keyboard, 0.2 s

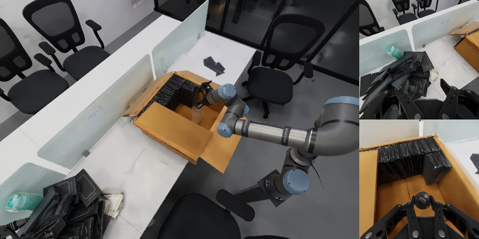R 126 884 625, -34 86 37, 74 0 68, 47. L -458 684 -37, -23 88 42, 87 0 49, 88. Camera 1107, 0 87 50, 100 0 0

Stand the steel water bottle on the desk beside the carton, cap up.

R> r5 x40
